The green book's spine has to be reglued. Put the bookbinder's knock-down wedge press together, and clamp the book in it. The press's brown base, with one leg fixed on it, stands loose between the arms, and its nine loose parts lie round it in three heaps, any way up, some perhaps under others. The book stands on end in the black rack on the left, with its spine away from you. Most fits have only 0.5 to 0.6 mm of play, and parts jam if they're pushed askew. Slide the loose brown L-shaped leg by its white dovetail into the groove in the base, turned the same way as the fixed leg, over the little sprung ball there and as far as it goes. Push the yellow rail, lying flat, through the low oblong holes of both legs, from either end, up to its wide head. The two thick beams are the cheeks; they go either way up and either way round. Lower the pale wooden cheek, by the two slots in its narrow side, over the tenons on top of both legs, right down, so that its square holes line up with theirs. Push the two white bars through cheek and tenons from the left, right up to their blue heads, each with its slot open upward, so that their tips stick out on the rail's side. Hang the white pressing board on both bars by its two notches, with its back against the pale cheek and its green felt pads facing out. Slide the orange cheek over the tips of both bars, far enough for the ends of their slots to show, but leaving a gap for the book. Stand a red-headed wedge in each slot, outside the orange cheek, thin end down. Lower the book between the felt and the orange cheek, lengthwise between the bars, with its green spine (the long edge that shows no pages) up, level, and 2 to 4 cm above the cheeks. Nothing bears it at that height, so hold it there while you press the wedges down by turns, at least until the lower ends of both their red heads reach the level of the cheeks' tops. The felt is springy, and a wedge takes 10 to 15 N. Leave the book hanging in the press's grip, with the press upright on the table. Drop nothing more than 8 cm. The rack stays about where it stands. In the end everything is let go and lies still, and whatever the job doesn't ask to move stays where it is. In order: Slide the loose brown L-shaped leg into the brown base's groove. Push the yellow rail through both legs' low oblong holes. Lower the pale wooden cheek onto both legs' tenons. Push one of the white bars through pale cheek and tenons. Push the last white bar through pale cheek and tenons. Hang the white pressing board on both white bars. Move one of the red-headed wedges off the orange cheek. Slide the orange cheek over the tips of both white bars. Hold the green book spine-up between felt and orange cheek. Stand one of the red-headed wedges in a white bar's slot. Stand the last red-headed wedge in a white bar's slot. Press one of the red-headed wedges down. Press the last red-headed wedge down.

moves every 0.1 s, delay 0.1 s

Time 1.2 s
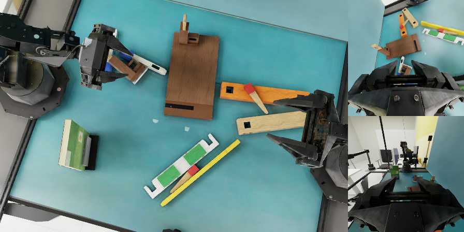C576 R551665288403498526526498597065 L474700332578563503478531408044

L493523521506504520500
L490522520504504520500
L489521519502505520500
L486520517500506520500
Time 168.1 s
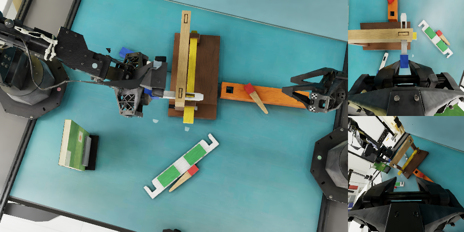C576 R569689315417545534556559558062 L488708315544590504494507400023

L509499502
L509499501
L509499501
L508499502
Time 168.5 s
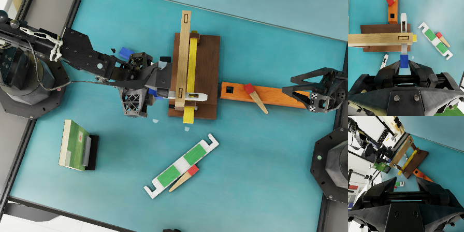C576 R569689315417545534556559558062 L490708315544590504494507400023

L509499502
L509498501
L508499501
L508499501
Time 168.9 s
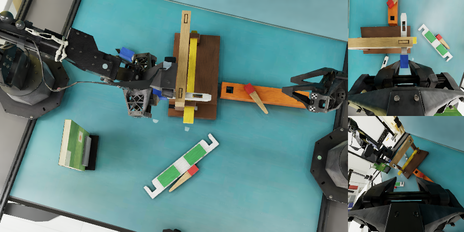C576 R569689315417545534556559558062 L493708315544590504494507400023

L509498501
L509499502
L508499501
L509498501
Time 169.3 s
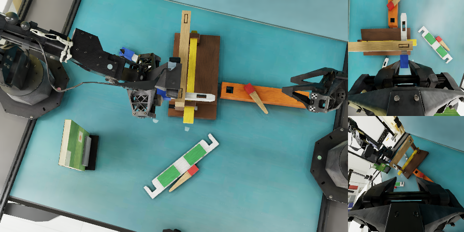C576 R569689315417545534556559558062 L495708315544590504494507400023

L509498501
L507498502
L505499501
L503499501
